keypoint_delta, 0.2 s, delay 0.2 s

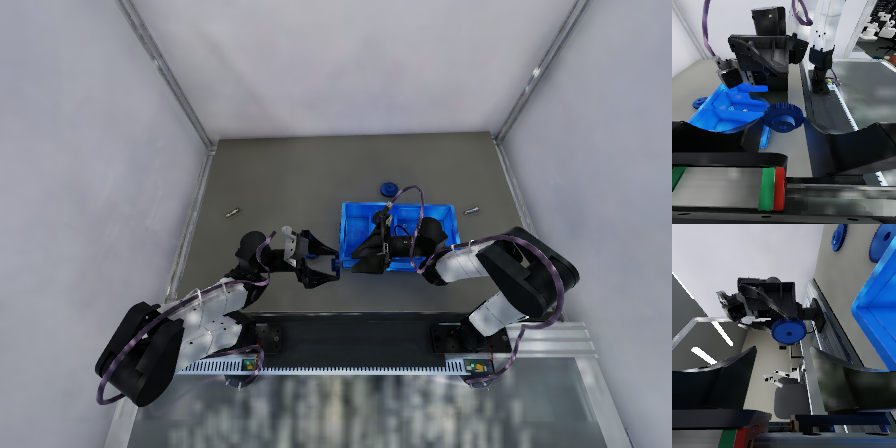R 22 678 270, -100 1 0, 1 100 -1, 84. L -35 682 260, 100 2 1, 1 -3 -100, 61. Camera 855, -4 87 48, 100 4 0

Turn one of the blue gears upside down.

L502493502500497541501493460
